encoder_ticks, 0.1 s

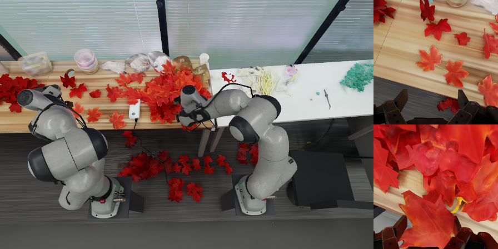R joints 35 26 5 -122 -3 147 17, 440 -51 48, 0 0 -100, 41 -91 0, 79. L joints 69 -25 -41 -153 -42 148 46, 420 658 248, 37 10 -93, 26 -97 0, 87. Camera -175 -14 1323, 41 -3 -91, -2 -100 2
2448,2348,2101,659,2015,3725,2242,79,2834,1763,1586,309,1572,3737,2575,87

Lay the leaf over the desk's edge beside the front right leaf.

2418,2320,2097,638,2022,3719,2212,62,2834,1763,1586,309,1572,3737,2575,88
